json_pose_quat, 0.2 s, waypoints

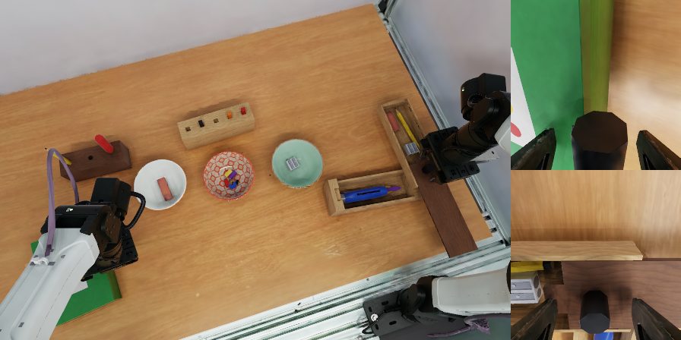R 257 -437 80, -1 1 -100, -100 3 1, 54. L 270 284 51, -7 38 -92, 12 -92 -38, 57. Camera 153 -3 759, 29 -9 -95, -29 -96 0
{"right": {"position": [0.257, -0.437, 0.080], "rotation": [0.002, 0.697, -0.717, -0.007], "gripper": 0.054}, "left": {"position": [0.270, 0.284, 0.051], "rotation": [0.195, -0.978, -0.065, 0.022], "gripper": 0.057}}

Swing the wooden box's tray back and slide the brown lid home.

{"right": {"position": [0.256, -0.436, 0.080], "rotation": [0.000, 0.699, -0.715, -0.011]}, "left": {"position": [0.270, 0.278, 0.044], "rotation": [0.187, -0.980, -0.069, 0.019], "gripper": 0.056}}
